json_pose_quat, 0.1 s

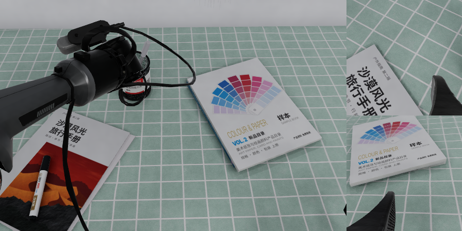R 161 -290 133, 92 11 -37, 8 -99 -10, 100. L 456 178 131, 59 33 -74, 50 -87 0, 28. Camera 17 39 569, 61 -2 -79, -4 -100 0
{"right": {"position": [0.161, -0.290, 0.133], "rotation": [0.065, -0.828, -0.003, -0.557], "gripper": 0.100}, "left": {"position": [0.456, 0.178, 0.131], "rotation": [0.092, -0.901, -0.241, -0.350], "gripper": 0.028}}

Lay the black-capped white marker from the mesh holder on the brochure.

{"left": {"position": [0.489, 0.125, 0.163], "rotation": [0.064, -0.824, -0.324, -0.461], "gripper": 0.027}}
